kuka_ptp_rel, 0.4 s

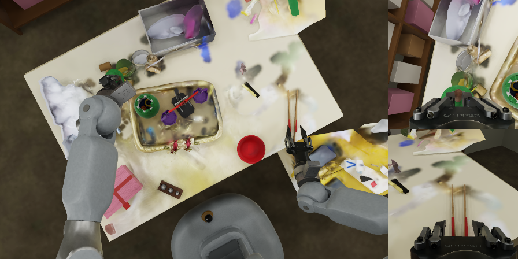R joints -64 12 -35 111 83 30 52, 363 -483 40, 71 -40 -58, -49 -87 0, 46. L joints -29 -85 96 -40 -59 28 35, 786 -1 238, 49 -20 -85, -87 -19 -46, 13. Camera 469 -108 1263, 5 -3 -100, -47 -88 0

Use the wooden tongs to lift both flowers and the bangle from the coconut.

R: PTP_REL {A1 1.24, A2 2.28, A3 0.46, A4 -4.51, A5 1.30, A6 -1.58, A7 -2.92}
R: GRIP(46.5)
L: GRIP(0.0)
